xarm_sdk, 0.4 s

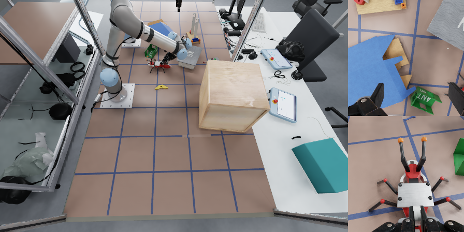R 354 -51 64, -70 13 -71, 17 99 1, 11. L 500 265 347, -3 -4 -100, 11 -99 3, 89. Camera 421 -1124 993, 3 49 -87, 100 -3 2
right.set_servo_cartesian([353.7, -50.5, 64.5, 179.6, -45.0, 170.4])
right.set_gripper_position(107)
left.set_servo_cartesian([500.3, 265.3, 347.2, 178.0, 1.9, 6.0])
left.set_gripper_position(850)

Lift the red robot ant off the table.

right.set_servo_cartesian([354.1, -50.6, 90.2, 179.5, -45.0, 170.5])
right.set_gripper_position(2)
